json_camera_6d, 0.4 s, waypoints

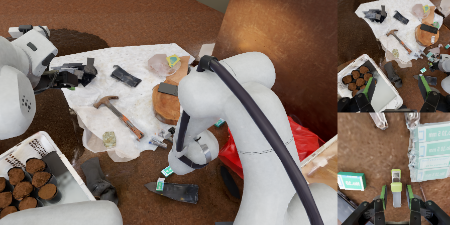R 79 217 1209, 0 56 83, 74 -55 37, 42. L -298 -66 712, 1 8 100, 100 -8 0, 88. Camera 1144, 0 -55 -83
{"right": {"position": [0.079, 0.217, 1.209], "rotation": [-0.667, -0.616, 0.419, 0.745, -0.554, 0.372], "gripper": 0.042}, "left": {"position": [-0.298, -0.066, 0.712], "rotation": [-0.084, -0.994, 0.077, 0.996, -0.084, -0.001], "gripper": 0.088}}

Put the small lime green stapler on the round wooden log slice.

{"right": {"position": [0.079, 0.215, 1.206], "rotation": [-0.667, -0.616, 0.419, 0.745, -0.554, 0.372], "gripper": 0.042}, "left": {"position": [-0.298, -0.066, 0.712], "rotation": [-0.084, -0.994, 0.076, 0.996, -0.084, -0.001], "gripper": 0.088}}
